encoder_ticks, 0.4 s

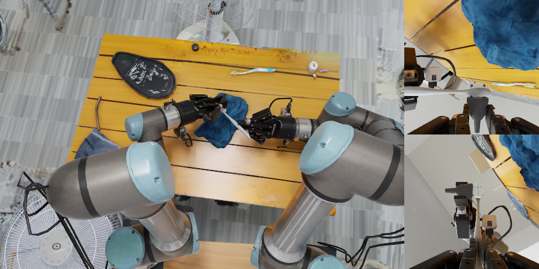R joints 73 -59 113 -33 -23 -254, 413 -8 158, -8 99 14, -59 7 -81, 11. L joints -69 -105 -146 8 26 -327, 489 64 148, 51 -77 -39, 65 64 -42, 26. Camera 73 -2 1207, 27 10 -96, 13 -99 -7
2874,1378,3336,1674,1783,-843,11,1265,852,390,2140,2338,-1668,26

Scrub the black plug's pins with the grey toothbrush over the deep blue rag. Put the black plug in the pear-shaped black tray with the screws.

2858,1356,3358,1661,1768,-829,0,1265,852,390,2140,2338,-1668,0
